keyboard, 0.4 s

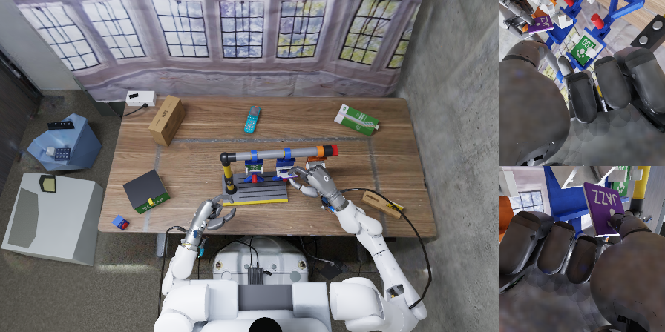R 125 1099 478, -89 33 30, -6 58 -81, 3, tips -45 -154 233, -44 -165 232, -21 -141 139, -5 -146 136, 10 -155 126. L -80 1129 375, 93 22 30, -29 -6 95, 18, tips -44 149 225, -44 175 224, -19 148 133, 3 148 132, 18 157 122. Camera 1387, -2 90 43, 100 2 0

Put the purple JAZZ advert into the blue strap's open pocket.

R> d1 f2 w9 x3 L> z3
